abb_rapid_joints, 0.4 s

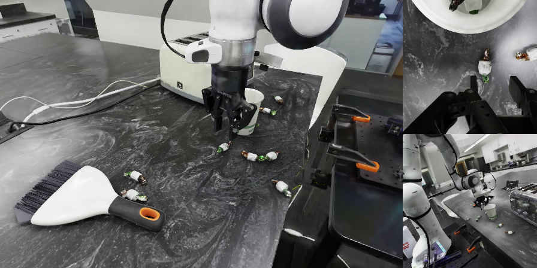R joints 4 20 13 -142 -10 161 -45, 449 149 63, 0 0 -100, -93 36 0, 44. Camera 305 581 385, 35 -73 -59, -90 -43 0
MoveAbsJ [3.5,19.8,12.9,-141.5,-9.7,161.1,-44.7], vmax, fine, tool0;
g_MoveTo 43.9;

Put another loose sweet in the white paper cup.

MoveAbsJ [3.6,23.5,12.4,-139.4,-12.2,162.4,-46.7], vmax, fine, tool0;
